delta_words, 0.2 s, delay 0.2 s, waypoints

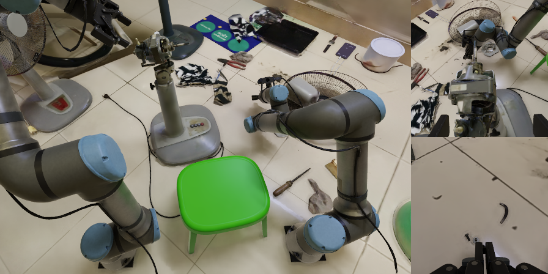R 287 998 909, -7 76 65, 99 -2 13, 6. L -249 430 661, 66 73 16, 6 16 -99, 87. Camera 1056, -2 84 54, 100 2 0

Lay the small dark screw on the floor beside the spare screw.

R right 4 down 20 away 3 cw 1 tipleft 1 close 6 L near 1 tipaway 0 open 1
